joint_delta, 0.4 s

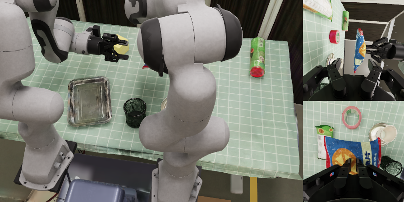R joints 10 -7 9 -137 1 130 52, 451 -95 241, 0 0 -100, -98 -19 0, 12. L joints 3 23 5 -138 -85 88 23, 438 50 188, 3 -100 -3, 6 -3 100, 70. Camera -462 -258 1155, 56 13 -82, 21 -98 0

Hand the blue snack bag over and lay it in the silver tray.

R500498499497500504498500 L493477498489471492521499
